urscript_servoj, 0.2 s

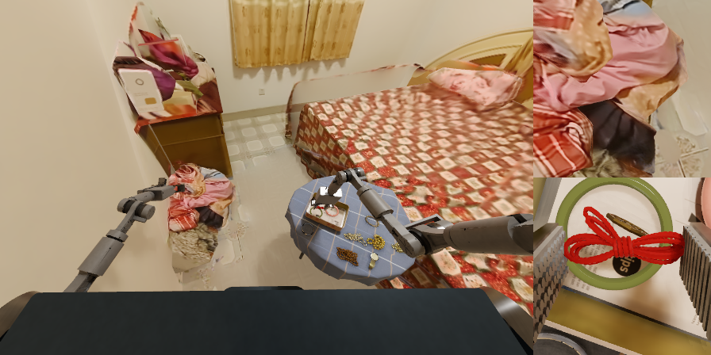R joints -69 93 91 -67 12 73 20, 558 -299 71, 18 -2 -98, -12 -99 0, 48. L joints 74 104 -95 -80 9 44 -19, 612 441 195, 75 0 -66, 1 -100 1, 81. Torso joints 180. Base. Camera 60 -1 911, 64 -1 -76, -1 -100 1
servoj([-1.2123, 1.6253, 1.5866, -1.1659, 0.2065, 1.2770, 0.3495]) # right
rq_move(105) # right
servoj([1.2915, 1.8086, -1.6599, -1.3934, 0.1575, 0.7596, -0.3244]) # left
rq_move(0) # left
set_torso([0.180])
set_base([0.000, 0.000, 0.0000])

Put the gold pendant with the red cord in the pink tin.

servoj([-1.2036, 1.6347, 1.5920, -1.0840, 0.2008, 1.2029, 0.3440]) # right
rq_move(229) # right
